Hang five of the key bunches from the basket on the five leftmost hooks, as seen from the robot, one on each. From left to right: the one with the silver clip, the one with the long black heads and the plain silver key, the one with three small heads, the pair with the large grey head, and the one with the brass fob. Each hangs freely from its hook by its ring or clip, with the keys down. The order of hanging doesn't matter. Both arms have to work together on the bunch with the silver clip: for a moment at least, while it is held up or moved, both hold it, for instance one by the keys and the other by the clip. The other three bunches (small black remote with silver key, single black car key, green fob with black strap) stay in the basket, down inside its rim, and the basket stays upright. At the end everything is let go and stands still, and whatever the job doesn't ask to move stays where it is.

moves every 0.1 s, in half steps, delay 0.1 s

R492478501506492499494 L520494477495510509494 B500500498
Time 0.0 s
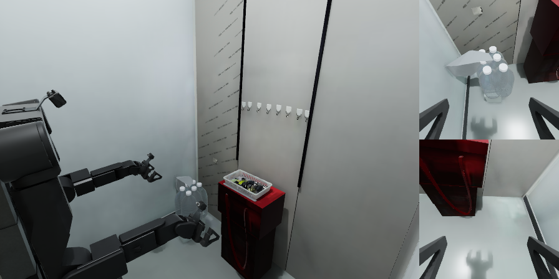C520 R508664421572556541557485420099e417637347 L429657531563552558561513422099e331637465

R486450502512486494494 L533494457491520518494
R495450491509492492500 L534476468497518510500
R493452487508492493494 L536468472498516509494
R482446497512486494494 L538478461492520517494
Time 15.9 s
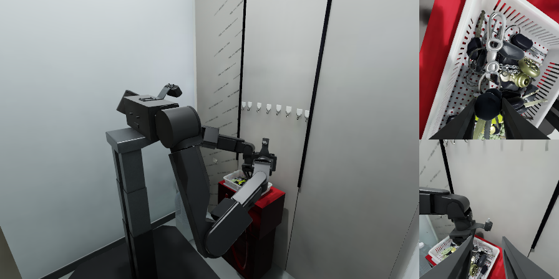C520 R569601473531510595595500469035e510625371 L563656513505597477460481410032e486590537

L511420496499502492490
L506448495498504493490e497478523
L508472496498504493490e502480514
L501492506507504498490
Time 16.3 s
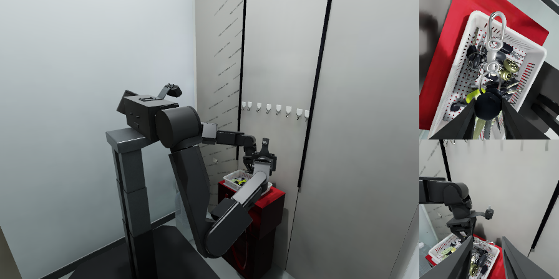C520 R569601473531510595595500469035e510625371 L565646513508596474460479411032e485588541

hold
hold
hold
hold
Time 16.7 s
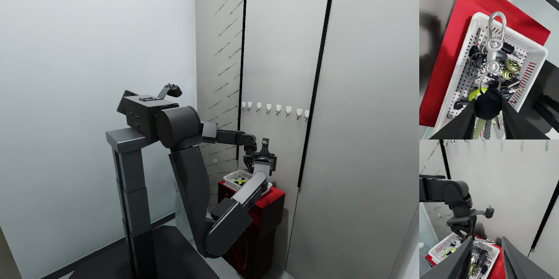C520 R569601473531510595595500469035e510625371 L565645513509597475460481411032e485586541

hold
hold
hold
hold
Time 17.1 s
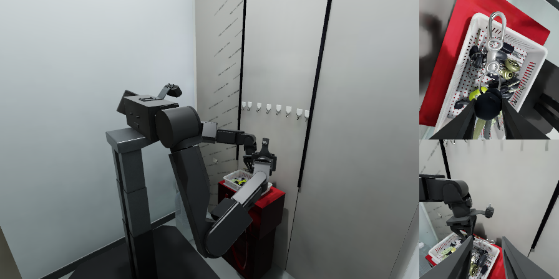C520 R569601473531510595595500469035e510625372 L565645513509597475459481411032e483587543

R490494520506498505500 L499482504499498484490
R481488541511494509500 L497464510500496470490
R471482558516490512500 L486458509501498466490
R468484561516490512500 L486456499499498464490
R468486559516492512500 L489450492498500463490e445514539
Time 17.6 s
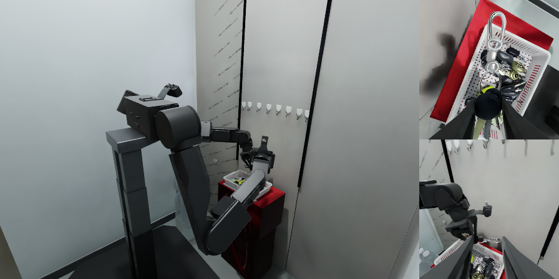C520 R567598480527504596596507472035e511628378 L564638517531593480460493409032e475590550

R469486557515492514500 L488450493497500465490e449512534
R468484559515490514500 L484454505498500466490
R471482558516490512500 L478464503493500467490
R471484558516490512500 L474466508487498468490
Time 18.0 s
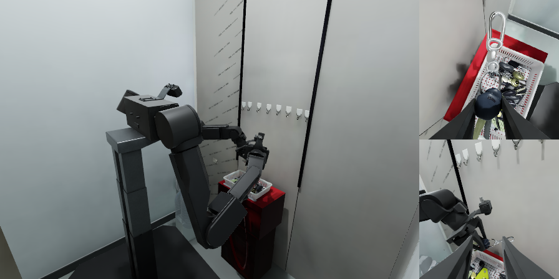C520 R562595490523496597596517478035e510631387 L562629518554581478460502408032e463593557

R472490559515490514500 L475462516485498466490
R472490559515490514500 L474462521487498468490
R474488558515492514500 L471464521486498469490
R474488558515492514500 L474464518486498469490
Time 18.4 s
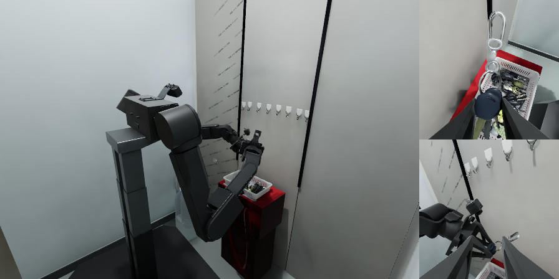C520 R557593500519489598595526484035e509634397 L558620522573563472463502407032e450597562

R471486558515490514500 L473466519486498469490
R472486559513490512500 L473466519487498468490
R474486558513492512500 L473468522487498470490
R480492540508494509500 L482484514491498483490
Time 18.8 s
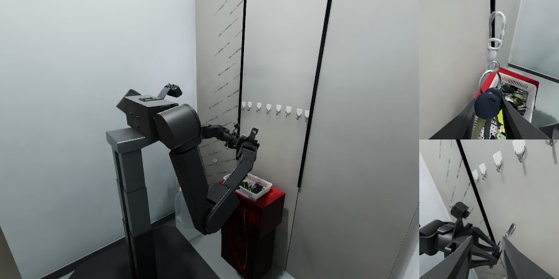C520 R553590508516482597594533491035e508636405 L554614526584544468464502407032e440600563

R486496532505496506500 L486484512492498484490e470518493
R493496530504496505500 L486476509490500480490
R492494534505496504500 L483482515489498481490
R492496524 L489492514494496491490
